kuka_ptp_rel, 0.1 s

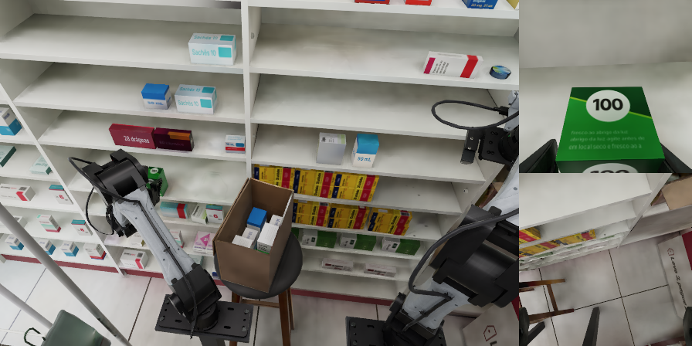R joints -32 80 101 -84 -8 -16, 259 -347 406, 45 -11 -89, -25 -97 -1, 98. L joints 50 144 60 61 52 17, 414 493 69, 97 -8 -24, -8 -100 2, 57. Camera -265 55 886, 68 8 -73, 12 -99 0

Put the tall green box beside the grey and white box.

L: PTP_REL {A1 -0.11, A2 0.16, A3 -0.09, A4 0.17, A5 -0.09, A6 -0.20}
L: GRIP(50.9)
